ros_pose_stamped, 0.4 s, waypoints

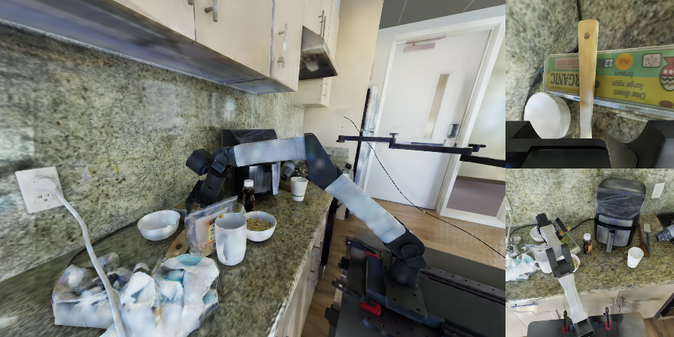R 569 179 75, 55 -9 -83, -74 -50 -44, 55. Camera 127 526 392, 52 -81 -26, -84 -54 2
pose: {position: {x: 0.5688, y: 0.1795, z: 0.0749}, orientation: {x: -0.823, y: 0.487, z: -0.273, w: 0.104}}
gripper: {position: 0.0552}

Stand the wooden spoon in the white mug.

pose: {position: {x: 0.5756, y: 0.1730, z: 0.0844}, orientation: {x: -0.811, y: 0.495, z: -0.292, w: 0.111}}
